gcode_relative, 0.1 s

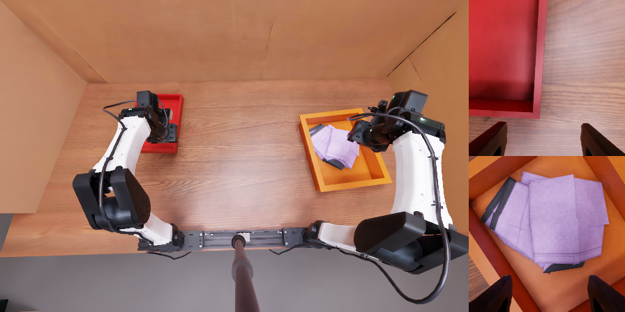R 324 -400 213, 34 -16 -93, -44 -90 -1, 51. L 385 283 115, 21 -2 -98, 1 -100 3, 50. Camera 63 32 796, 33 -1 -94, -2 -100 0

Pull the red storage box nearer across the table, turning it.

T1 G91 G1 X0.6 Y-0.8 Z0.1 A0.1 B0.3 C-0.2 S51.0
T2 G91 G1 X4.1 Y0.8 Z-4.4 A0.0 B1.6 C0.0 S53.1
